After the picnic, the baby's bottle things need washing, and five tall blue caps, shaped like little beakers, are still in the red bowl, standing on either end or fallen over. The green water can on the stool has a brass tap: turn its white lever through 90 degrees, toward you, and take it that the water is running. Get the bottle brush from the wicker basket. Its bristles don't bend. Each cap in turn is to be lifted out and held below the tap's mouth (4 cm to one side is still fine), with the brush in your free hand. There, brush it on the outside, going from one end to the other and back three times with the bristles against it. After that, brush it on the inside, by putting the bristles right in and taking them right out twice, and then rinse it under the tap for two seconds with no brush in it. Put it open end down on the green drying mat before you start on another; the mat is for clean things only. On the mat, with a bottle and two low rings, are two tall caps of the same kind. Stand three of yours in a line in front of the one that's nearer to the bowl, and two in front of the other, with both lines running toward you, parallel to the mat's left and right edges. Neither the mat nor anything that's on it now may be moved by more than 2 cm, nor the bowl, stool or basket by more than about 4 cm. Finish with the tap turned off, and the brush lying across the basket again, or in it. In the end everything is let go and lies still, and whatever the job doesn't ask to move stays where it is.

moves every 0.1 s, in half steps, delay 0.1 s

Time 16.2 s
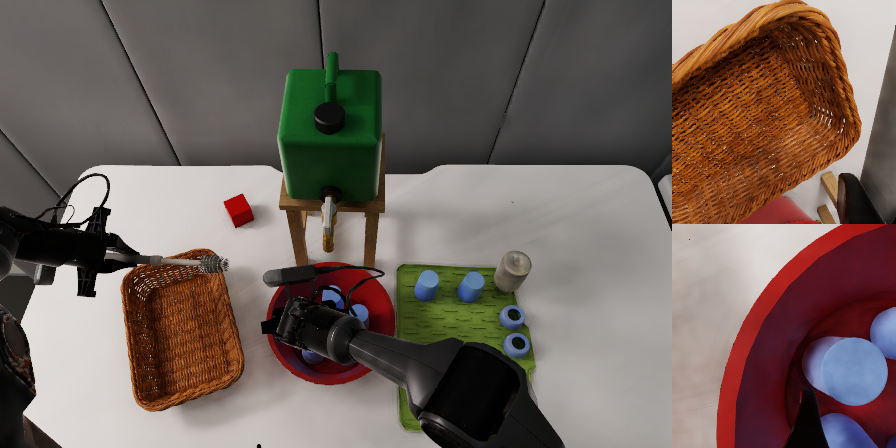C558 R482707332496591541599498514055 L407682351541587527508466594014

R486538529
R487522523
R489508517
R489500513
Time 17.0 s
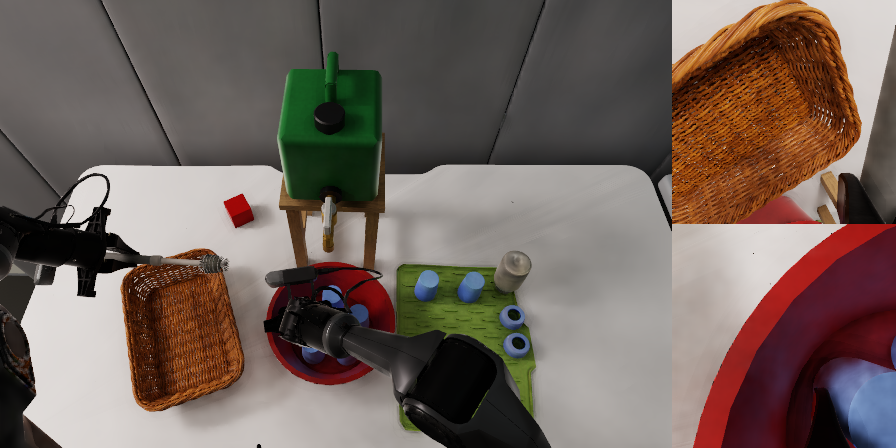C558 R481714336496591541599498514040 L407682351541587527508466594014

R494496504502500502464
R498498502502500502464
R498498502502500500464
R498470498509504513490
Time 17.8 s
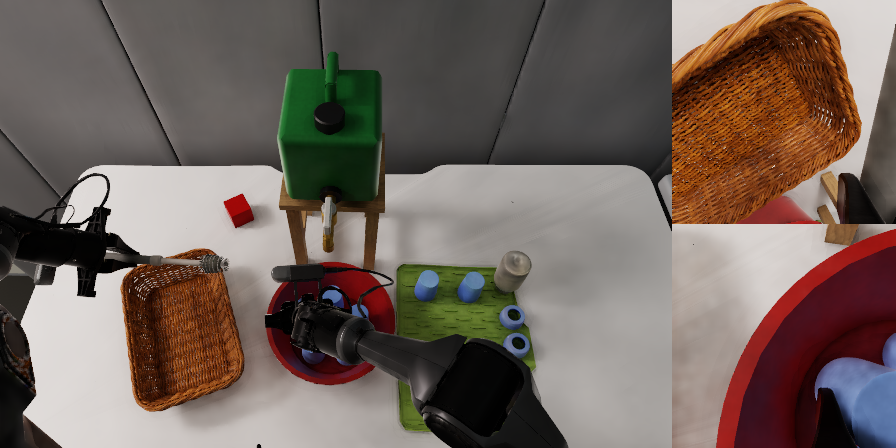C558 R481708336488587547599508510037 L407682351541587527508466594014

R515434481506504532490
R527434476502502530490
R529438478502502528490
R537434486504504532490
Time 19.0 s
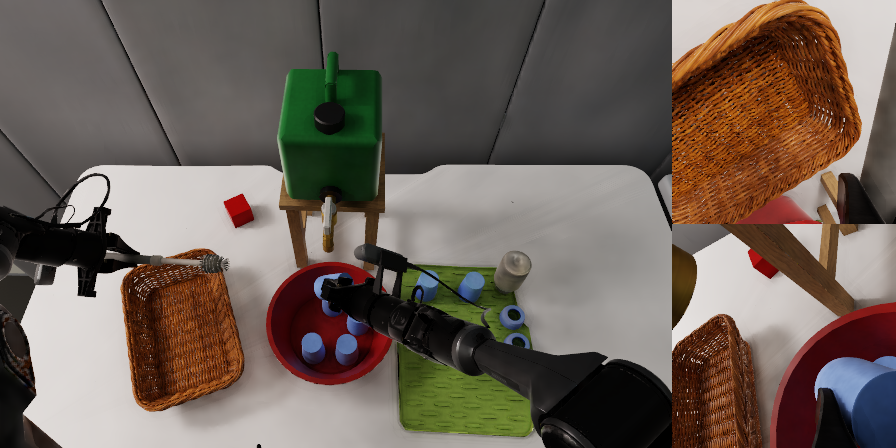C558 R495686339445559559576565506037 L409682351542587527508467594014

R504508500496496530490 L569506512492496495490
R504506498494494534490 L575508513490496495490
R504504496494496530490 L561508512492496497490
R502496494492494533490 L569510512492496497490
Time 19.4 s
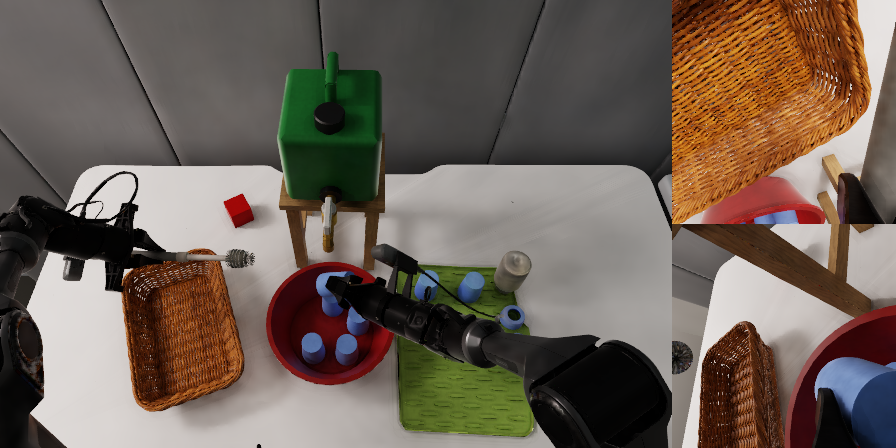C558 R496688340435549558563577506037 L420682352545587522507472596014

R502486494490494537490 L573512513490496497490
R502488494492494531490 L561512514492496497490
R500478496492494533490 L565514514490496497490
R498474498492494531490 L561514514492496497490
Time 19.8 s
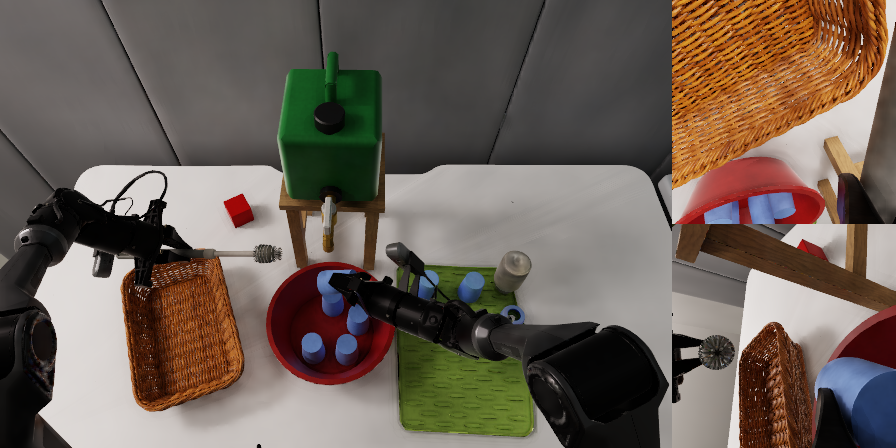C558 R496686341426539554548587504037 L431683353546587518507476597014

R498470500492496531490 L561514514492496497490
R498478500495496520490 L543512511494496498490
R496472504497496518490 L535512512494496498490
R497470508497496516490 L533512512494496498490
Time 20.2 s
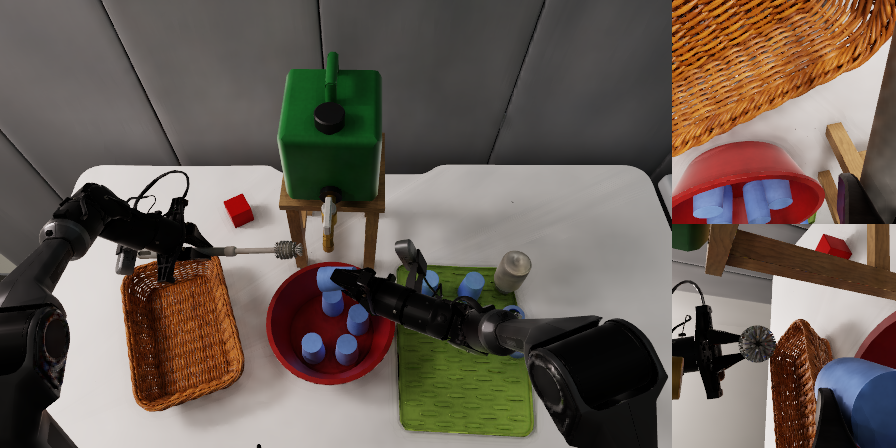C558 R496682341420530551536593500037 L439683354548587515506479598014

R497468510497496516490 L533512510494498498490
R497472508499498514490 L529512510
R496476506499498512490 L525510508
R498478506499498512490 L522510507
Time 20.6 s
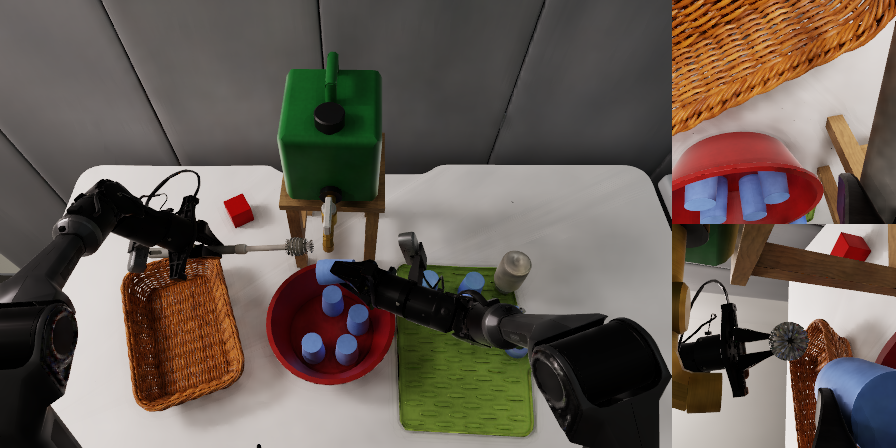C558 R496678342417525550529596499037 L444684355548586514505482598014

R499478508499498510490 L522510507496496500490
R498480506499498510490 L523512509
R498482506501498510490 L519512509
R498486504501498508490 L512510507
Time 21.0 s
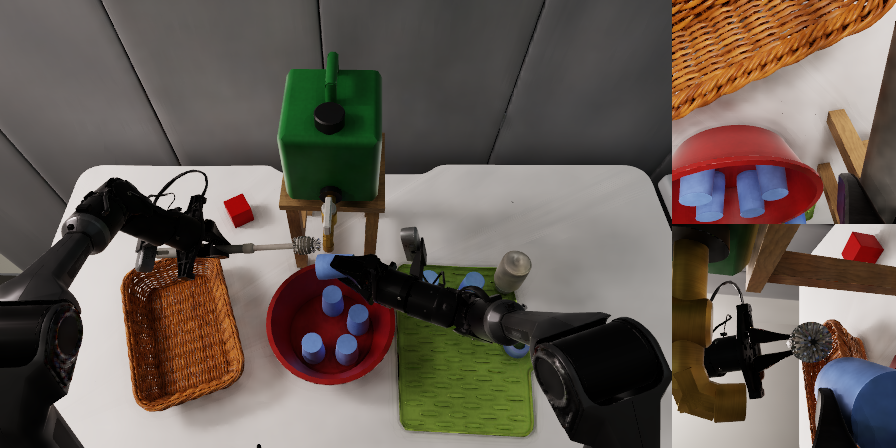C558 R496675343416522549524597498037 L447684356549586513504483598014

R498490502 L508510505
R498494500 L504508506
R498496500 L504508506
R498496502 L504508506
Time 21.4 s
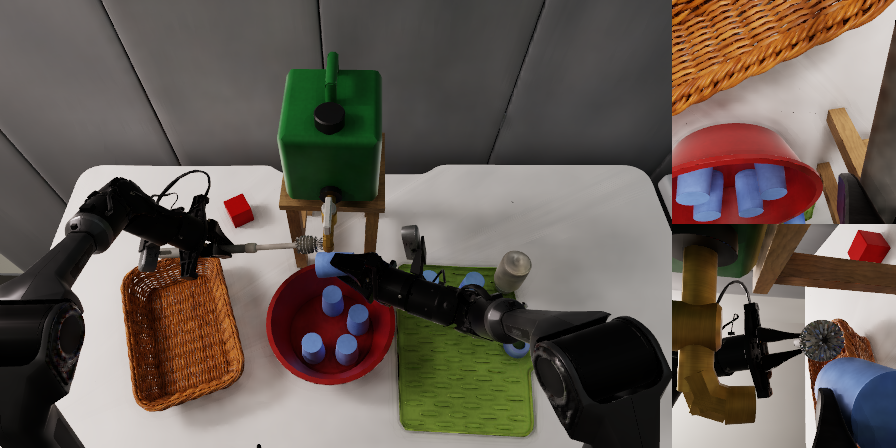C558 R496674343415520548522598497037 L448684356548587513504483598014

R498496502 L504510506
R500496500 L502508504
R500496500 L502506502
L500502502
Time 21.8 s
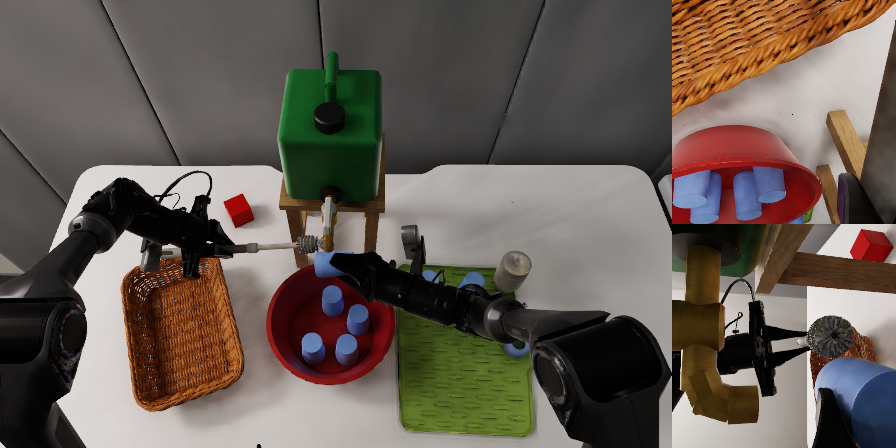C558 R495674343414520548521598498037 L448685356548587513504483599014

hold
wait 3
L506492498500506504490
L512484495501510508490
L540480493501508508490
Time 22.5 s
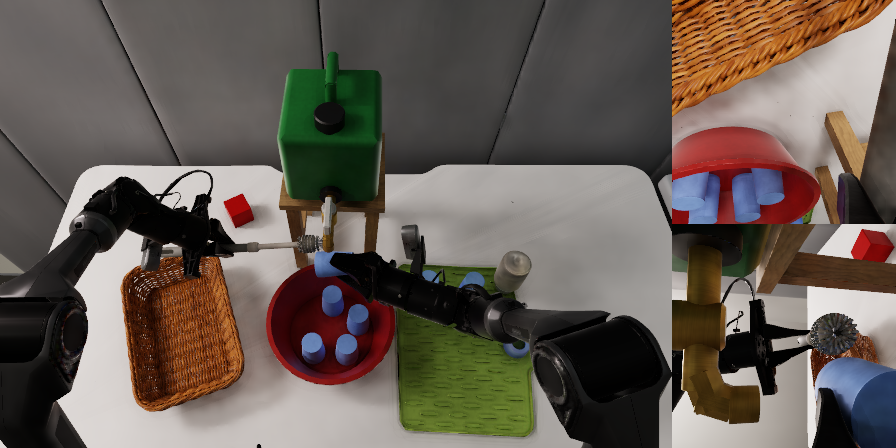C558 R495674343414519548521598498037 L448685357547587513505483598014

L565480488498506504490
L573482485
L577478485
L577476487
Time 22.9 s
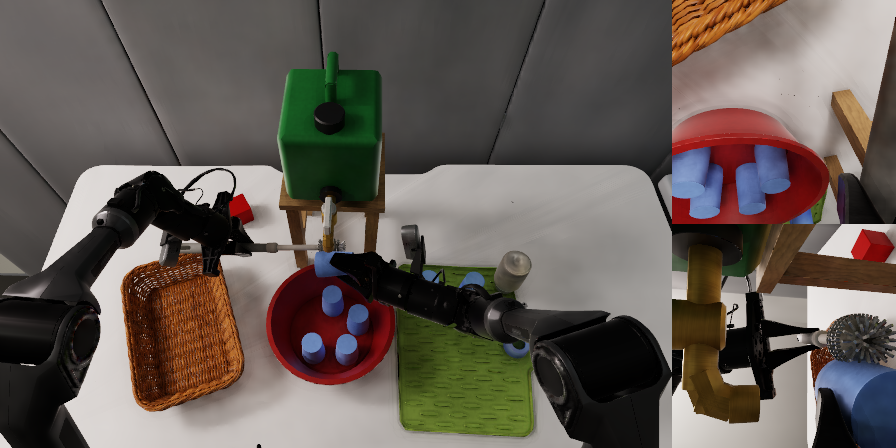C558 R495674343414519548521598498037 L457684356545589511508484598014

L569476489
L544480495
L518486499
L474496504
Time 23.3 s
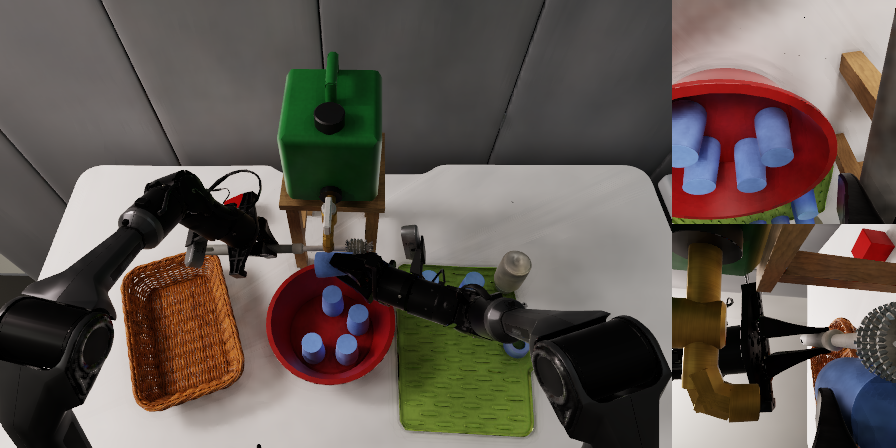C558 R495674343414519548521598498037 L468681354545589510509485599015

L440502508
L432506508
L420510505
L420512501
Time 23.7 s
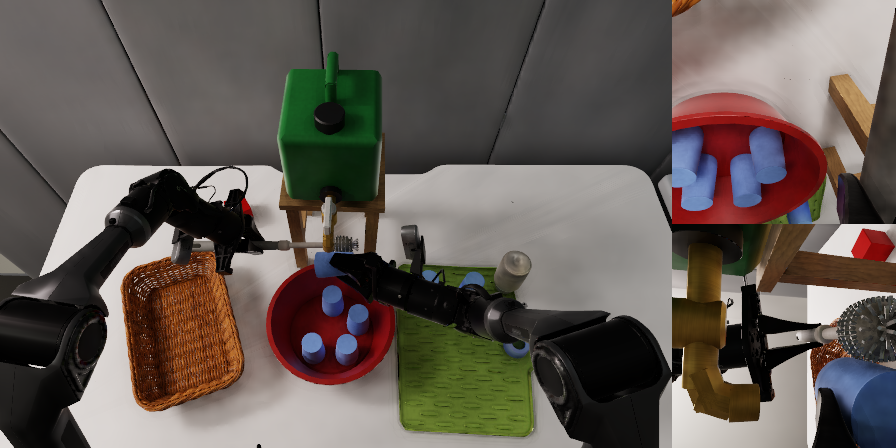C558 R495674343414519548521598498037 L460682357544589512508482598015

L424512497
L481502489
L537494484
L571490479496502496490
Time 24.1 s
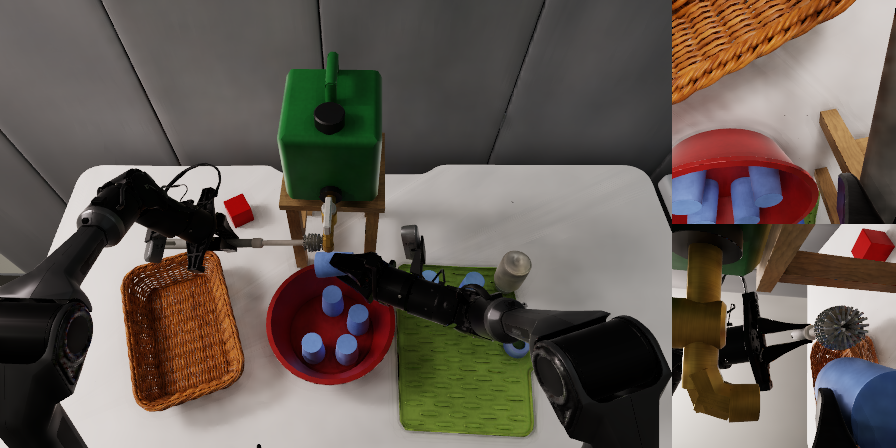C558 R495674343414519548521598498037 L451683358544589514508481598015

L585484478
L583480483
L571480489
L544484493
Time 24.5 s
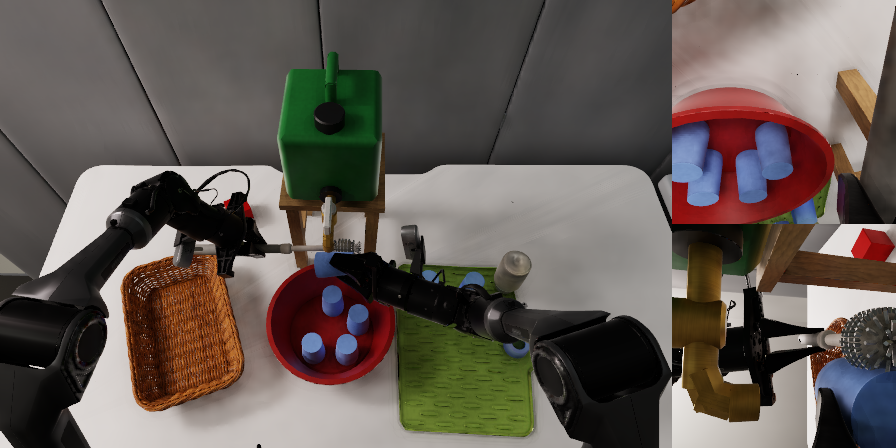C558 R495674343414519548521598498037 L463682355545589510509484598014

L518488497
L472498504
L440504508
L432506508
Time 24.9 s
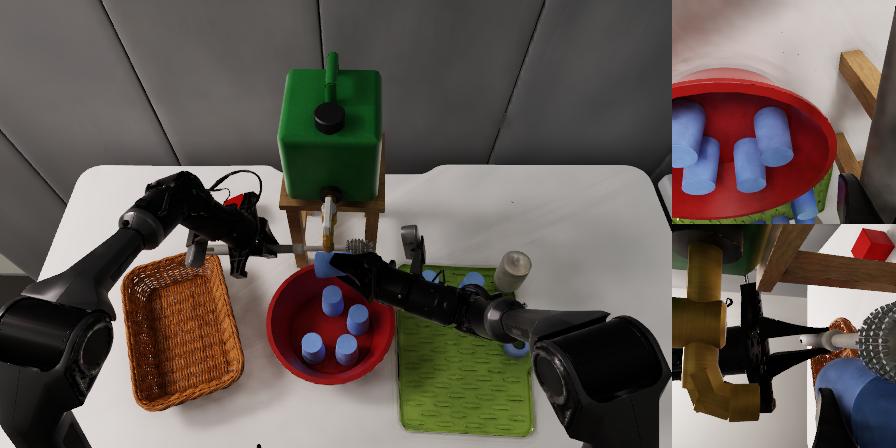C558 R495674343414519548521598498037 L467681354545589511509484598014

L422510505
L420510501
L424512497
L481504489
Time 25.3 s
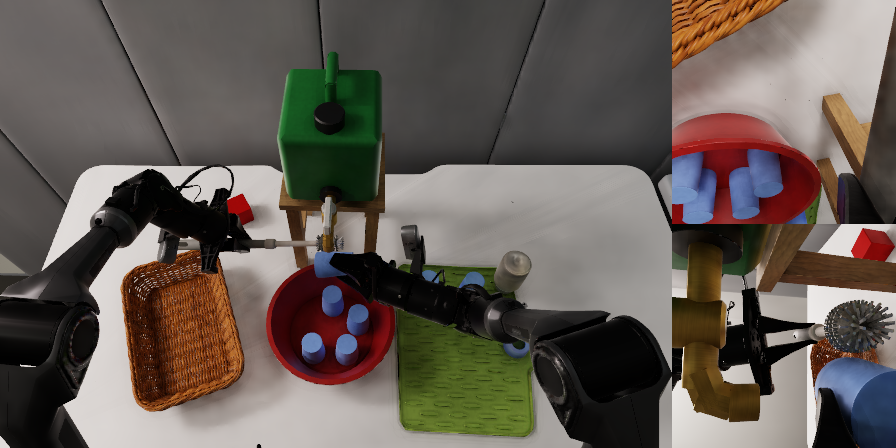C558 R495674343414519548521598498037 L456683358544589514508481598014

L537494484496502496490
L571490479494502496490
L585486478
L585482482
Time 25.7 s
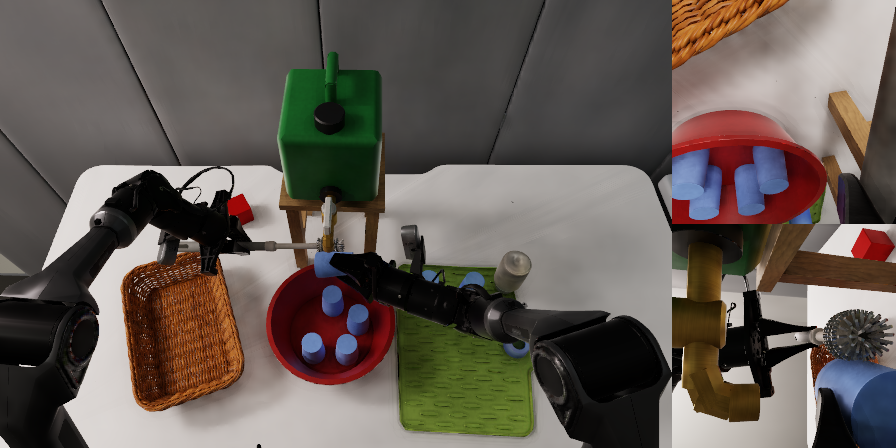C558 R495674343414519548521598498037 L458683356545589511509483598014

L571480489
L544484495
L518490497
L472500504
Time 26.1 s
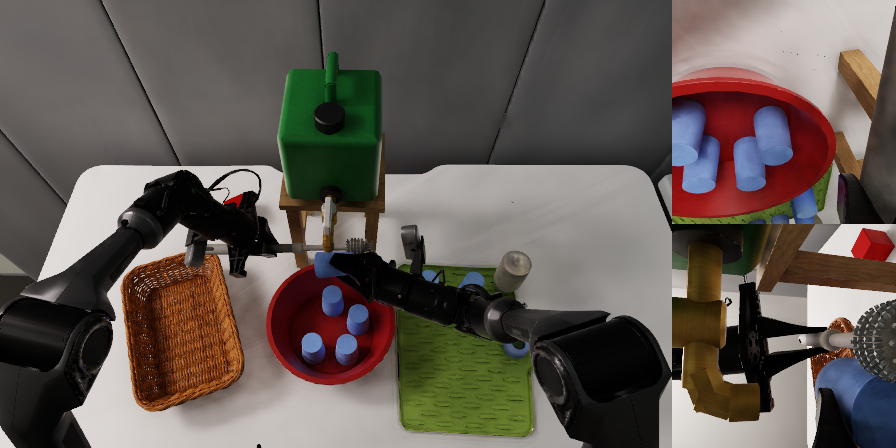C558 R495674343414519548521598498037 L468681354545589510509484598014

L440508508
L430510509
L422512503
L420514501
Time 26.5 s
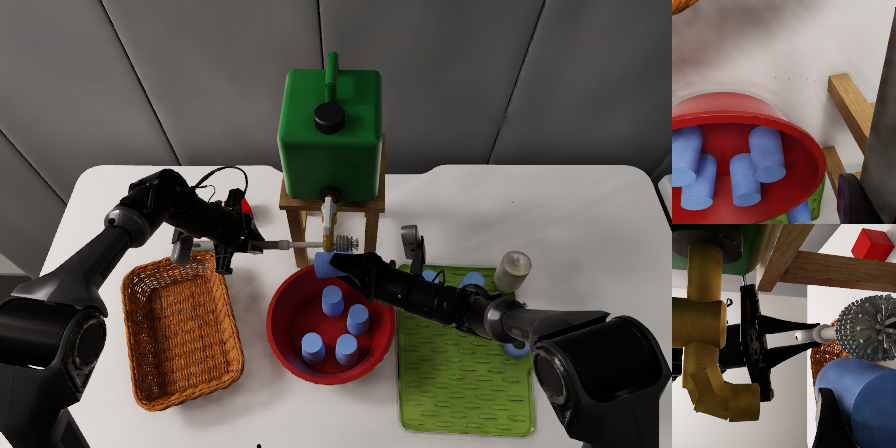C558 R495674343414519548521598498037 L460682357544589513508482598014

L428514497
L439514492496496496490
L447514489496490494490
L452520469494492494490
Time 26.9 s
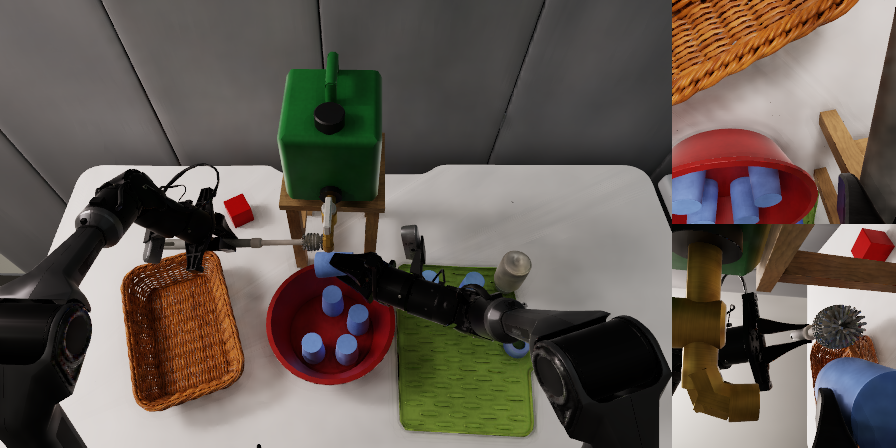C558 R495674343414519548521598498037 L448684358544589514506481598014

L453518455496496496490
L466514446
L480508445
L522496463
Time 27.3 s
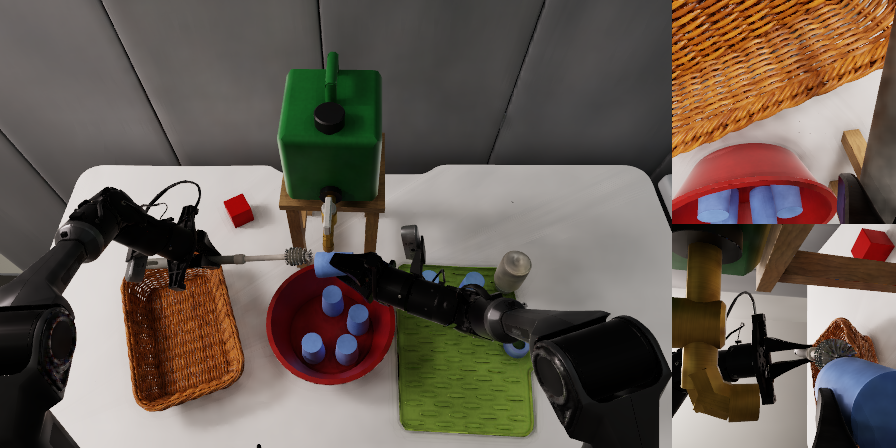C558 R495674343414520548521598498037 L442687351544589511504485599014

L557486478
L565484490
L576482491
L578482491
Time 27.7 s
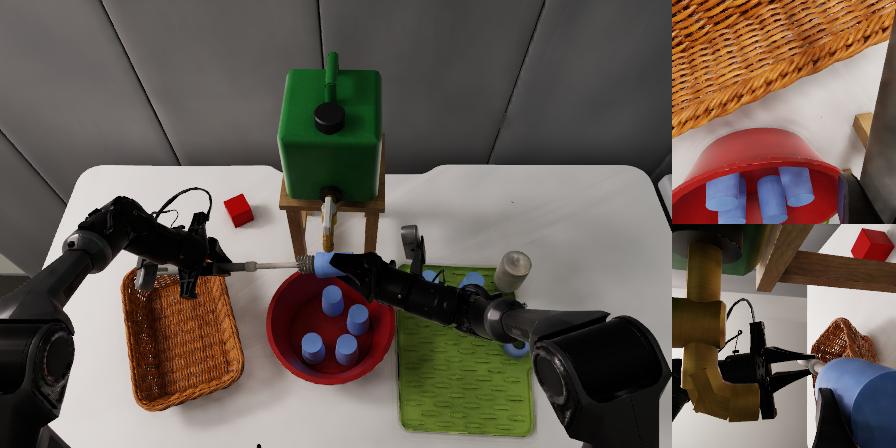C558 R495674343414520548521598498037 L448686348545589512505484599015

L568484492
L540486495
L514490501
L472498504
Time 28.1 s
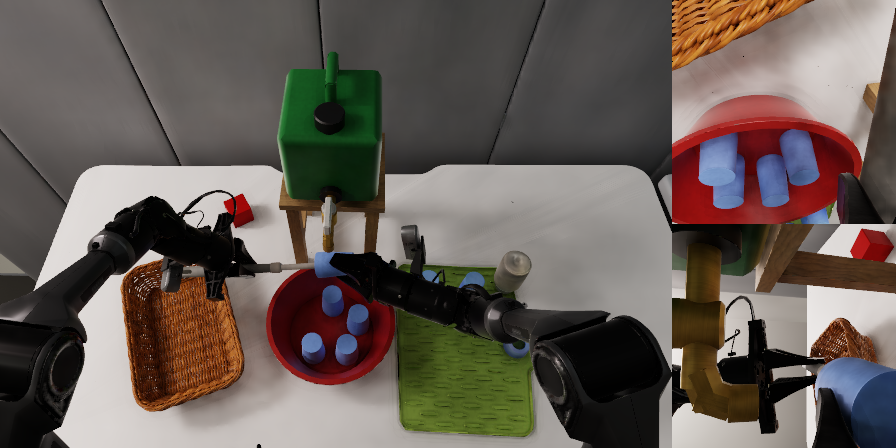C558 R495674343414520548521598498037 L459684346545589511504485599015

L440506506
L430508505
L422512501
L422516497
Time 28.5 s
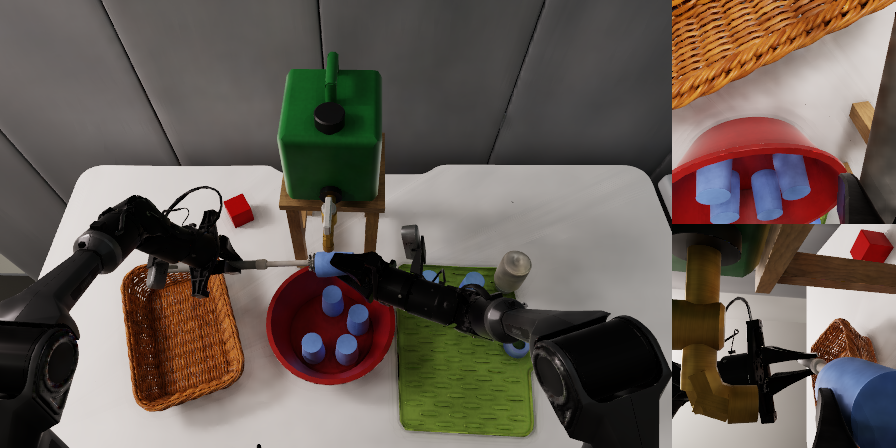C558 R495674343415520548521598498037 L451685348544589515504482598014

L428516495
L485510489
L543500483496502496490
L569494481496502494490
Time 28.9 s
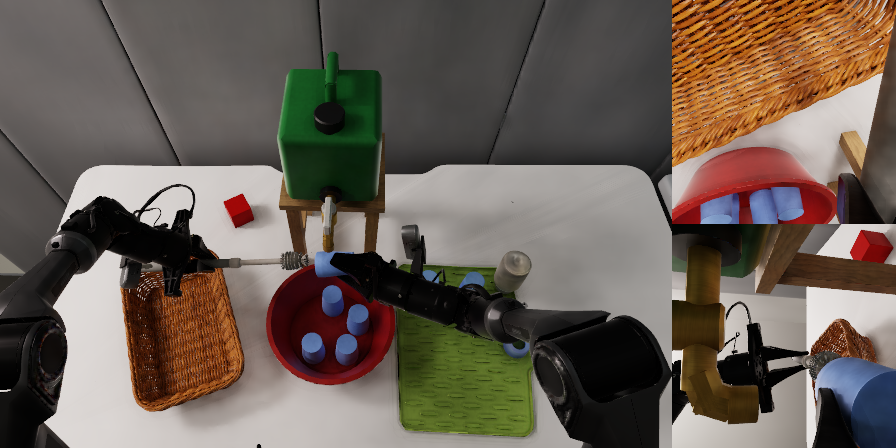C558 R495674343415520548521598498037 L442686349543589516503481598014

L581488485
L581482489
L574482491
L544486495
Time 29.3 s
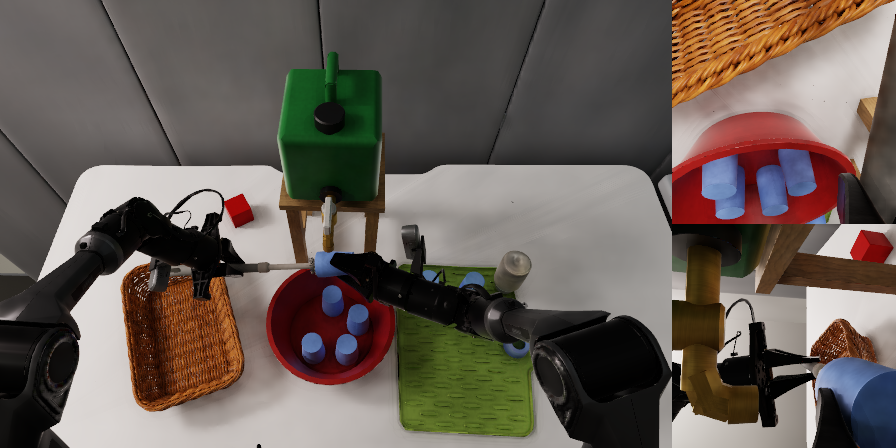C558 R495674343415520548521598498037 L455685347545588512505484599014

L516490501
L472498504
L440504506
L430506505
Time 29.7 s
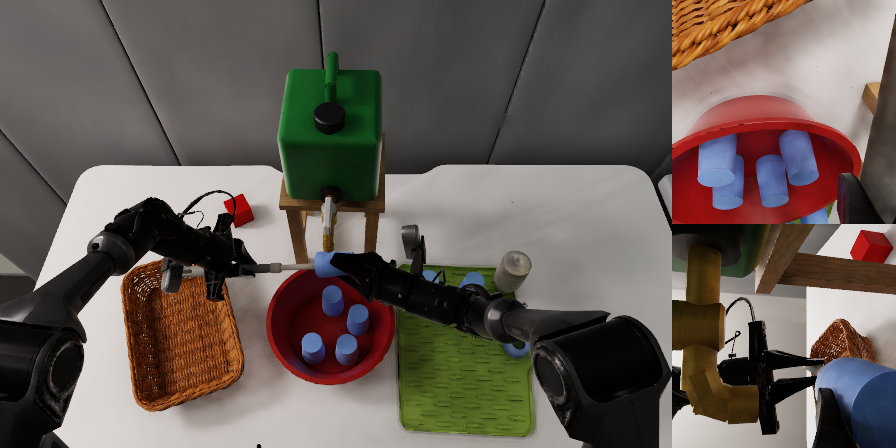C558 R495674343415520548521598498037 L459685346545588512504485599014

L430510501
L441510494
L451512491
L459512491494502498490
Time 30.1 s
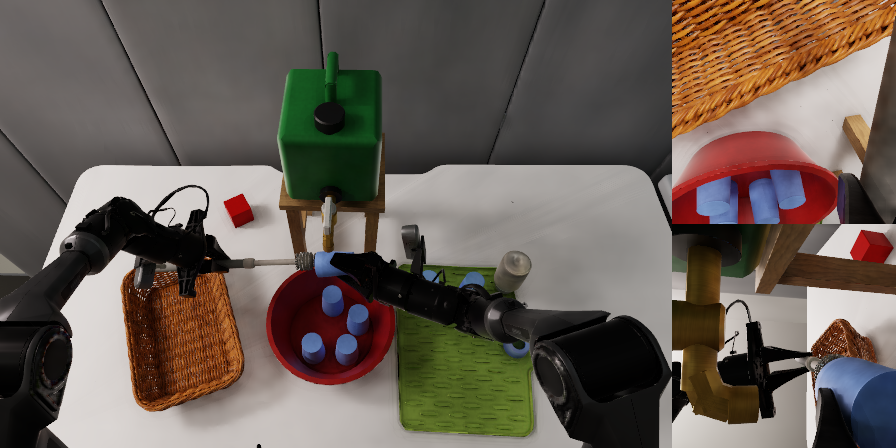C558 R495674343415520548521598498037 L446685349544588516503480598014

L469514488494502496490
L481510487494502496490
L483508489496502496490
L487508491494500496490
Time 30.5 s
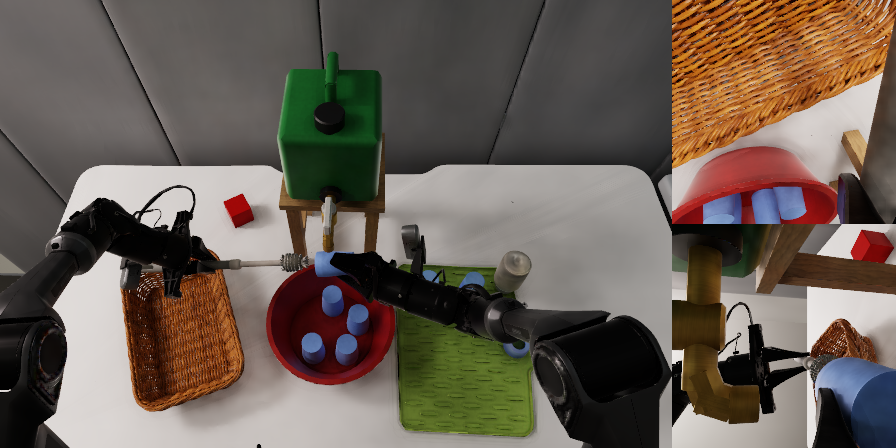C558 R495674343415520548521598498037 L440686349544589516504481598014

L485510491494500496490
L485510491494500496490
L483506491
L486506493
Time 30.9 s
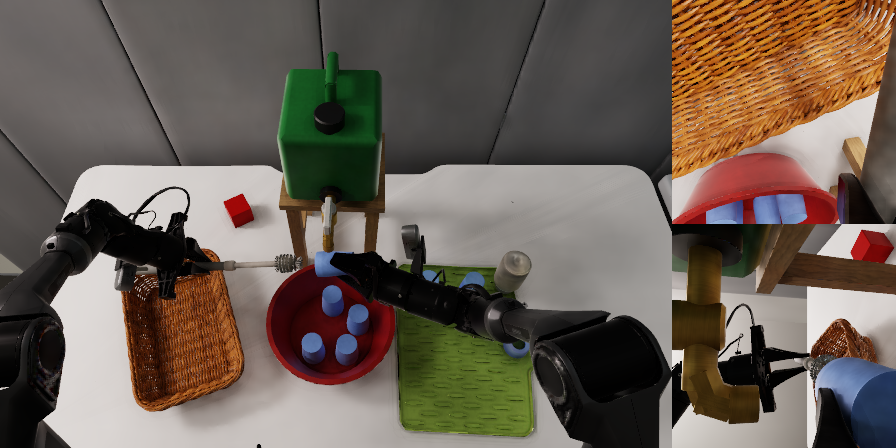C558 R495674343415520548521598498037 L438687349544589515503482598014

L491504493
L497502492
L500500494
L502502494
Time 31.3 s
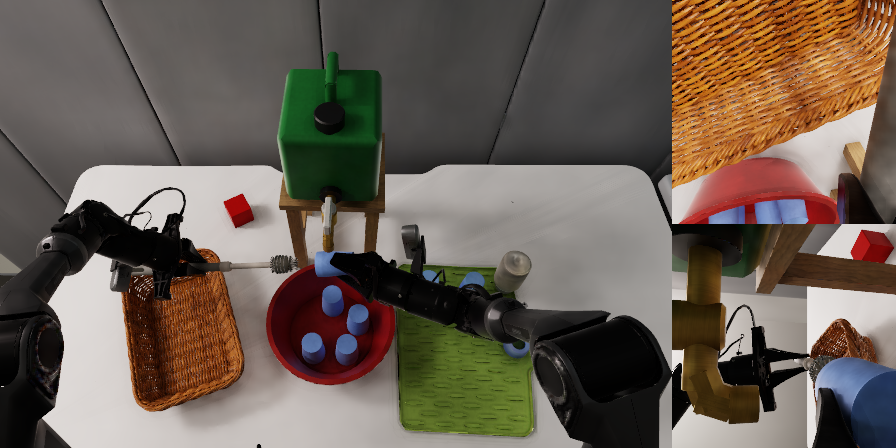C558 R495674343415520548521598498037 L436688349543589515503482598014

L502502494
L502502494
L502500494
hold
hold
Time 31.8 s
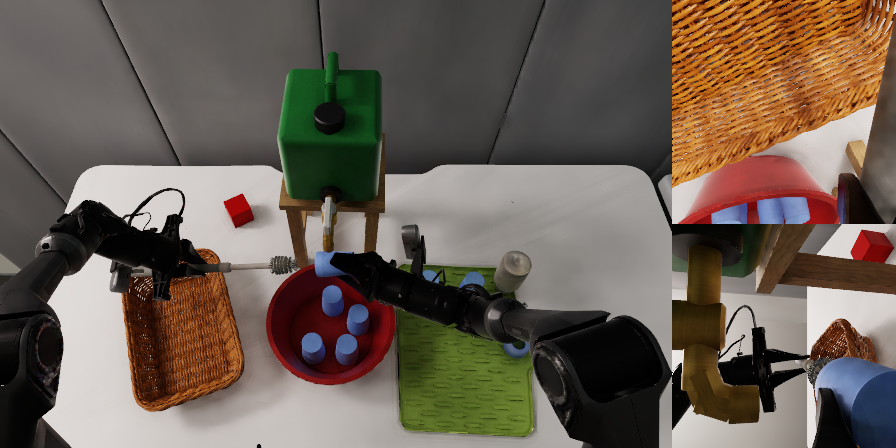C558 R495674343415520548521598498037 L436688348545588514503483598014

hold
hold
L470494500504498502490
L440488500510496501490
L432484500512496501490
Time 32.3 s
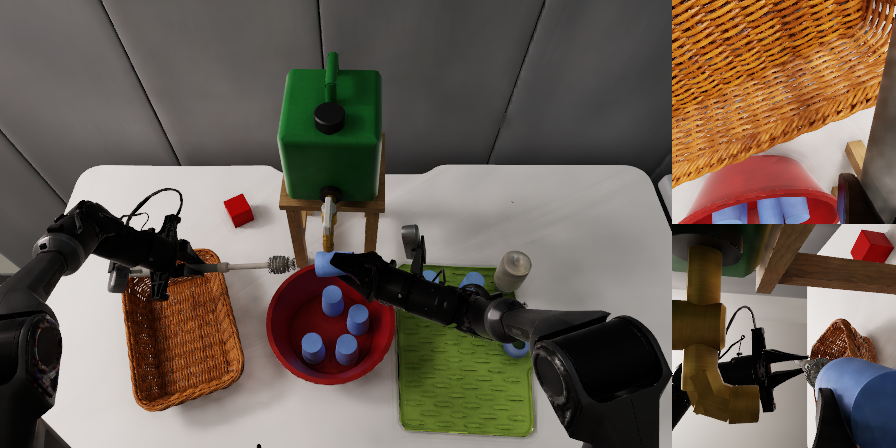C558 R495674343415520548521598498037 L435688348545588514503483598014

L426478497514496503490
L425474493516496505490
L431476490514496505490
L429476487514496505490
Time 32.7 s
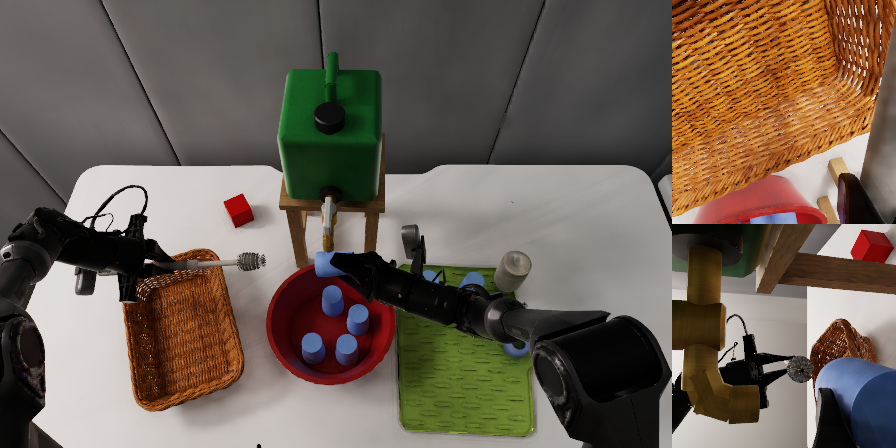C558 R495674343415520548521598498037 L421685348543587522499475597014

L427474483516496505490
L433476482514498505490
L459482487510500505490
L486488493506500504490
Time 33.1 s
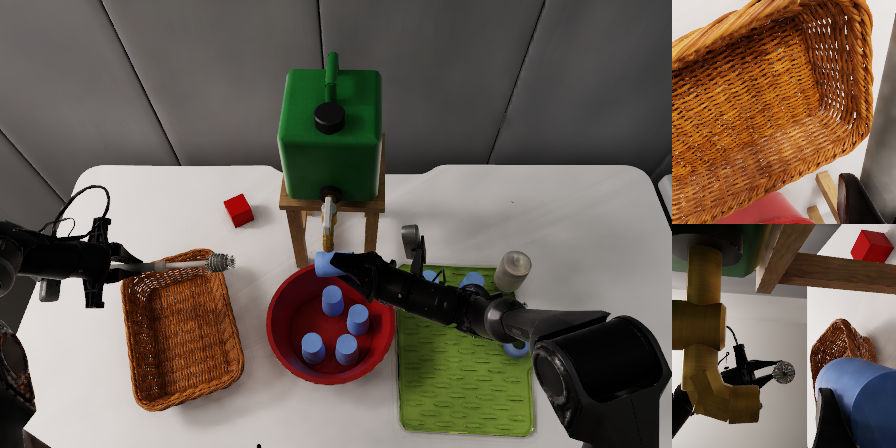C558 R495674343415520548521598498037 L409682346540587530498468595014

L500492496
L502494498
L502494498
L502494500
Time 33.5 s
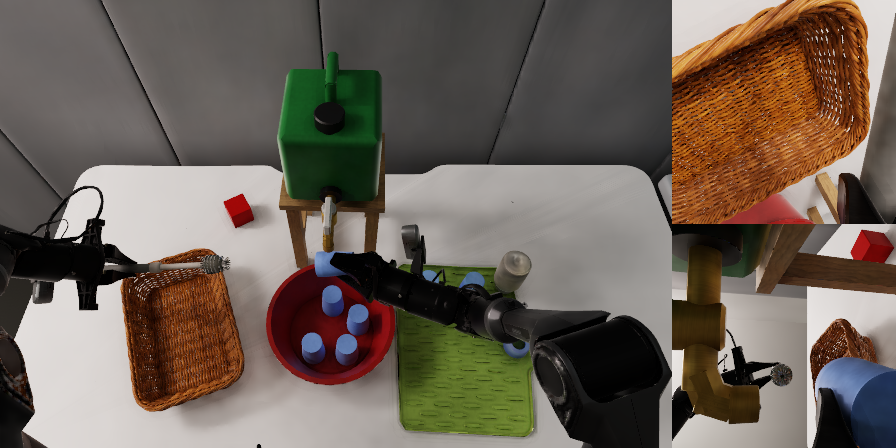C558 R495674343415520548521598498037 L408682346540586531498467594014

R517514487501498484490 L500496500
R534526476500494468490
R550542465499490456490
R558554460495490450490
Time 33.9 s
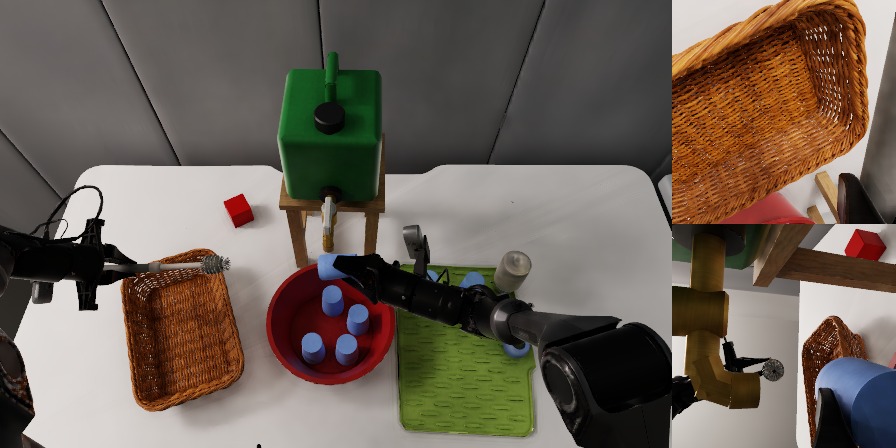C558 R498675341415525546529596500037 L408681345540586531498467594014

R560558460495492448490
R560556462495492448490
R560538500507506457490
R559518538520518467490
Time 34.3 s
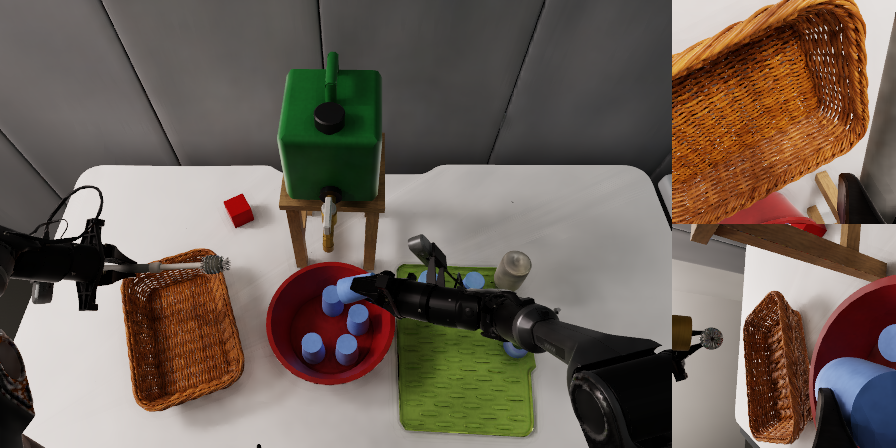C558 R506681335422547541552585503037 L408681345540586531498467594014

R562504564528528474490
R567496574531532476490
R573496573531536476490
R575496571528536474490
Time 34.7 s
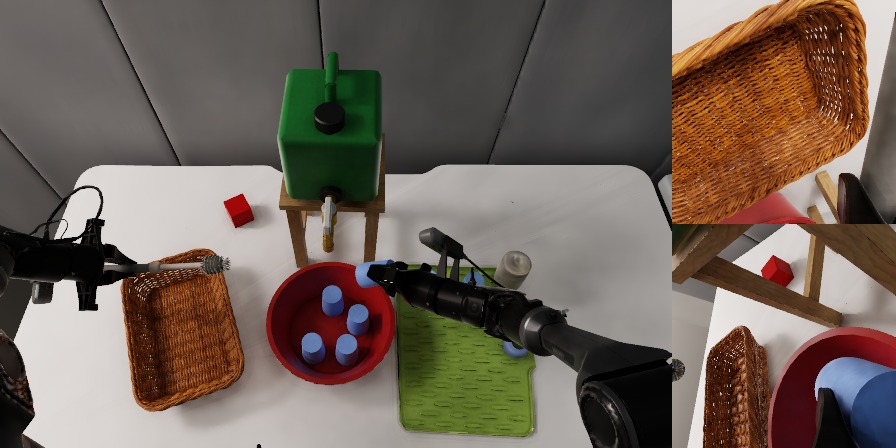C558 R513682342432550554563577507037 L408681345540586531498467594014

R584506561522536469490
R591514550514538465490
R599520540508536461490
R600524532504536462490
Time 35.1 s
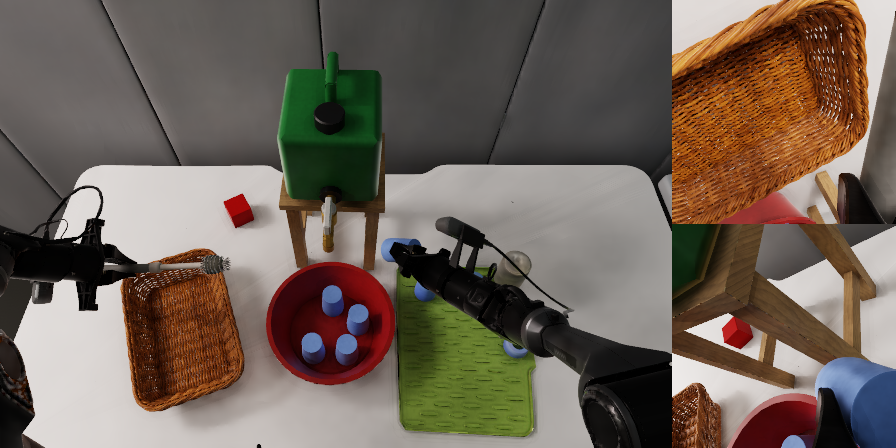C558 R526681354454550574577564504037 L408681345540586531498467594014

R595532512495530460490
R592540494487524459490
R576546471477514457490
R563550454469504460490
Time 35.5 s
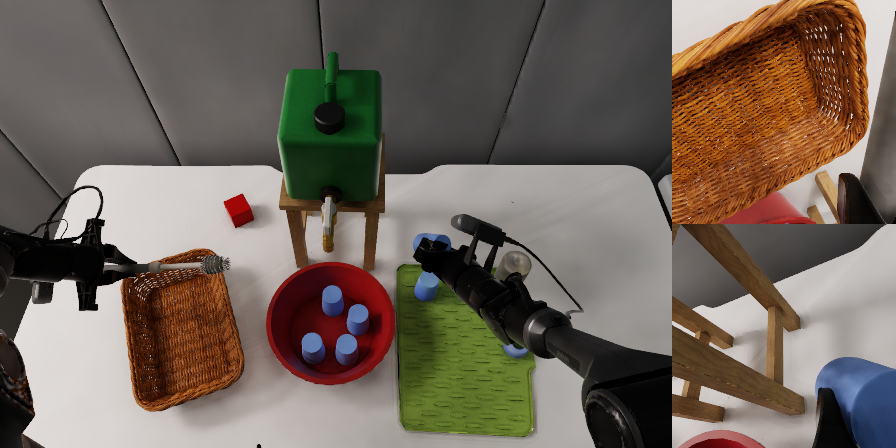C558 R539685356477558578588546492037 L408681345540586531498467594014

R538552439462494466490
R519552429458486473490
R497544430461480481490
R487530447471482490490
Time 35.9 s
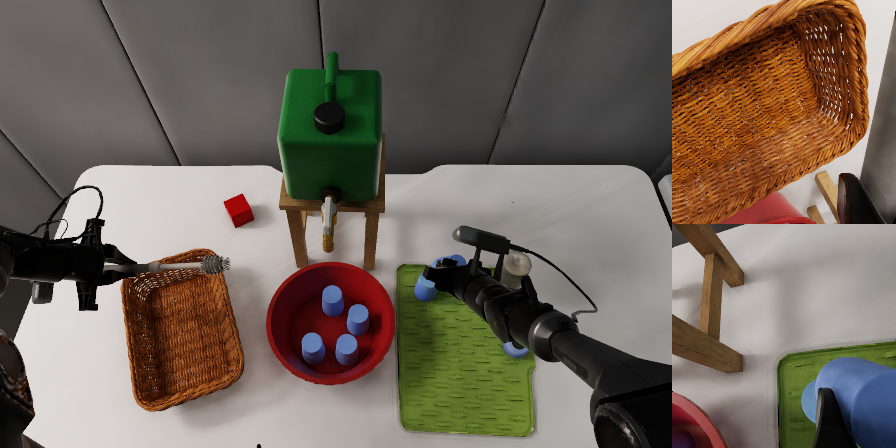C558 R546692348487574566595527488037 L408681345540586531498467594014

R469524448474476498490
R448516447474470506490
R430512442475462510490
R443506458481470509490
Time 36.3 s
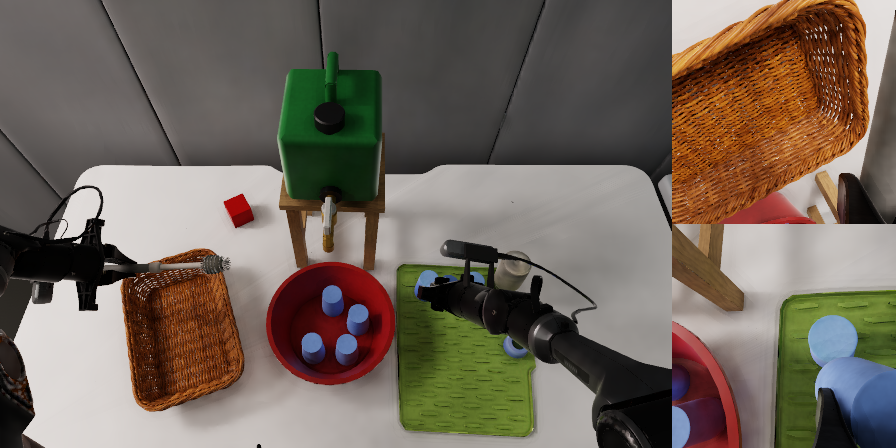C558 R541696339481583552597524497037 L408681345540586531498467594014

R448502467487472509490
R448500471488474507490
R469506482492478495490
R491516491493486484490
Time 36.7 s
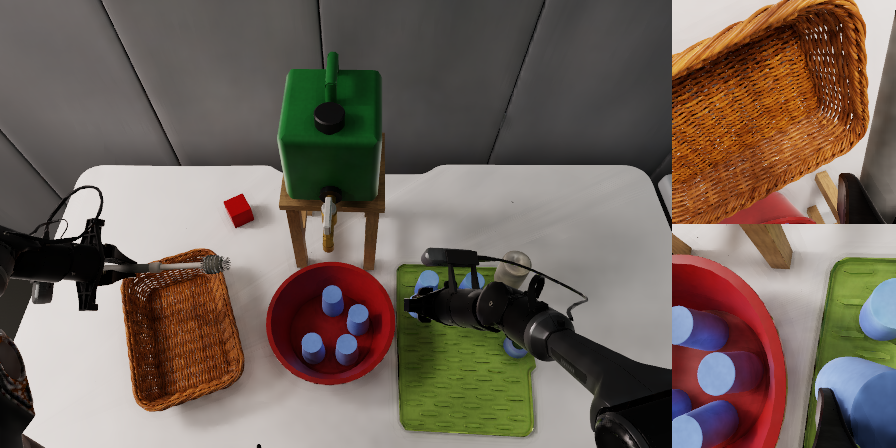C558 R533696334470585543595528510037 L408681345540586531498467594014

R512524499494492476490
R522530501494494472490
R524534502496496470490
R526538502496496470490
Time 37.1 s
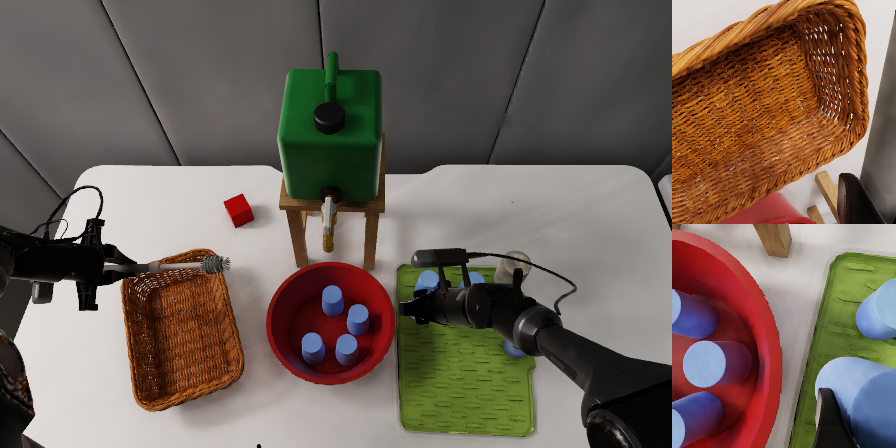C558 R534698335478588542597517515037 L408681345540586531498467594014

R524548504496498472490
R520550507498498476490
R514544507499500482490
R508538503499500488490
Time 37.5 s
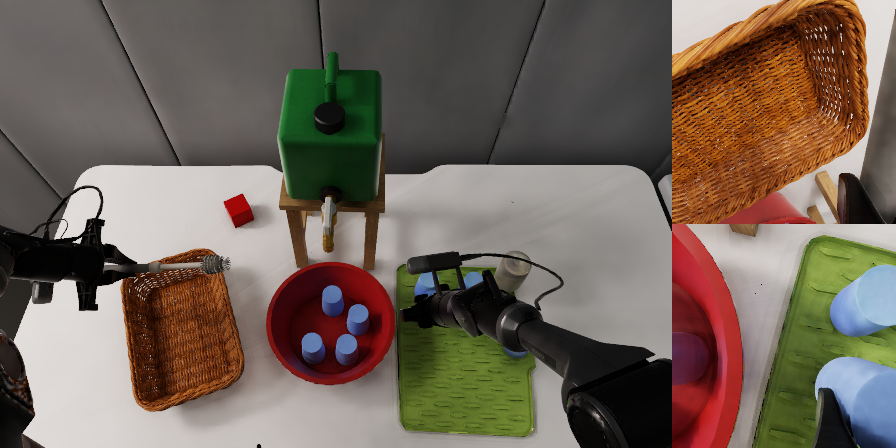C558 R538704336491591541599502517037 L408681345540586531498467594014

R506536500498500494490
R504534498
R504532496
R503532492
